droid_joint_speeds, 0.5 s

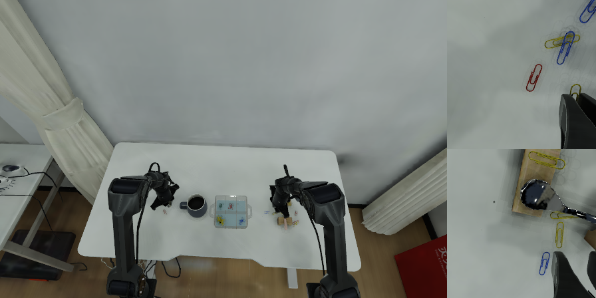R joints 16 133 -69 -2 32 88, 349 -200 58, -3 -1 -100, -93 -36 3, 24. L joints -2 131 -68 3 32 -56, 357 290 50, -4 0 -100, 77 -63 -3, 7. Camera -84 10 1135, 57 3 -82, 4 -100 -1

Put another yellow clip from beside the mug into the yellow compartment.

[0.01, 0.16, -0.01, -0.04, -0.16, 0.06, 0.74, -0.34, -0.38, 0.55, 0.03, -0.15, 0.13, 1.00]
